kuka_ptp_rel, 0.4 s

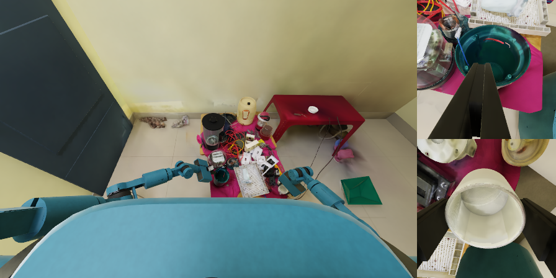R joints 113 -76 62 49 25 -65 -108, 368 -518 100, 0 0 -100, -87 -50 0, 61. L joints -107 -99 153 -48 -38 26 36, 457 -32 176, 19 -64 -74, -96 -27 -1, 0. Torso joints 137. Base. Camera 64 2 1095, 60 0 -80, 0 -100 0

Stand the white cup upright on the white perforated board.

R: PTP_REL {A1 -0.60, A2 0.76, A3 0.28, A4 3.27, A5 -0.11, A6 -2.27, A7 0.74}
R: GRIP(54.8)
